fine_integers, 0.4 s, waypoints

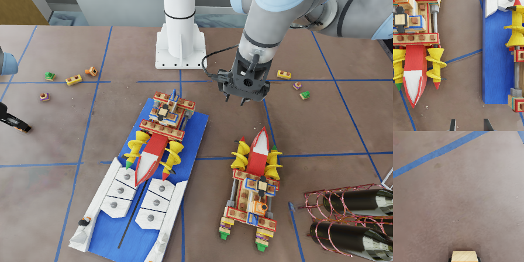R 440 -645 18, 1 0 -100, -44 -90 0, 32. L 493 162 264, 0 0 -100, -35 -94 0, 43. Camera 795 8 705, -42 7 -91, 6 100 5
43951,-64524,1792,-30578,7064,-93,3185,49310,16207,26415,30890,-5540,-28,4310

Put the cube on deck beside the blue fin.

41613,-62979,9372,-30622,6926,-99,0,49312,16228,26384,30962,-5527,-49,4360
